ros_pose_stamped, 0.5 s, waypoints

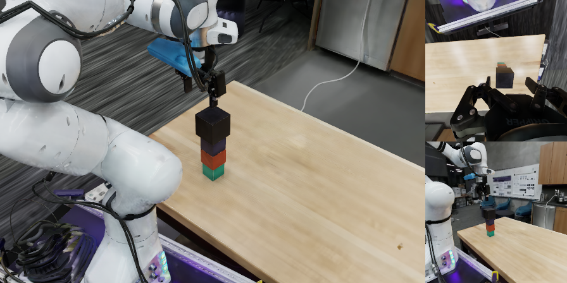R 318 16 283, 0 -1 -100, 29 96 -1, 88. Camera -515 -486 969, 67 37 -64, 49 -87 0
pose: {position: {x: 0.3178, y: 0.0159, z: 0.2830}, orientation: {x: 0.144, y: 0.989, z: -0.006, w: 0.002}}
gripper: {position: 0.0881}

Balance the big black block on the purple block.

pose: {position: {x: 0.3150, y: 0.0187, z: 0.2850}, orientation: {x: 0.147, y: 0.989, z: -0.002, w: -0.001}}
gripper: {position: 0.0886}
